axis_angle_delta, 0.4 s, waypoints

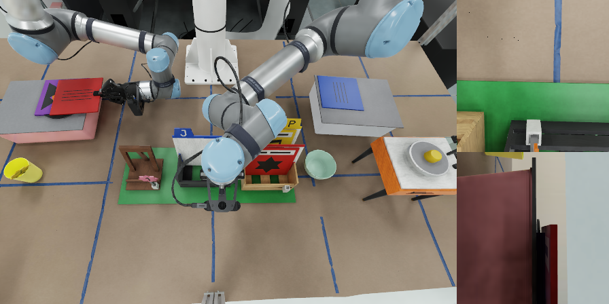R 268 -448 118, 8 -100 0, 0 0 100, 6. L 641 30 155, -21 2 -98, -4 -100 -1, 4. Camera 853 14 801, -42 6 -91, 5 100 4

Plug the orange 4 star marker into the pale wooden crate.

right position: 1.9 7.3 8.2; rotation: 0.57 -0.48 0.66 22.5; gripper: 0.0
left position: 0.2 0.1 4.1; rotation: -0.19 -0.12 -0.98 0.5; gripper: 0.0
